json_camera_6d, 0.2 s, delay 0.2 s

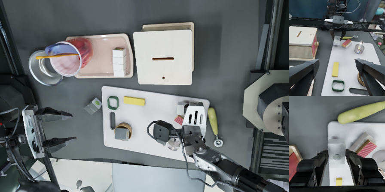R 146 47 751, 3 -45 90, -1 90 45, 36. L -208 90 672, 100 -6 4, 4 93 37, 61. Camera 714, -22 44 -87
{"right": {"position": [0.146, 0.047, 0.751], "rotation": [1.000, 0.023, -0.020, -0.011, 0.895, 0.445], "gripper": 0.036}, "left": {"position": [-0.208, 0.090, 0.672], "rotation": [0.062, 0.363, -0.930, 0.039, 0.930, 0.366], "gripper": 0.061}}

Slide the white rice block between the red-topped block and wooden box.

{"right": {"position": [0.147, 0.043, 0.753], "rotation": [0.999, 0.033, -0.024, -0.018, 0.893, 0.449], "gripper": 0.025}, "left": {"position": [-0.208, 0.091, 0.672], "rotation": [0.064, 0.362, -0.930, 0.039, 0.930, 0.365], "gripper": 0.061}}
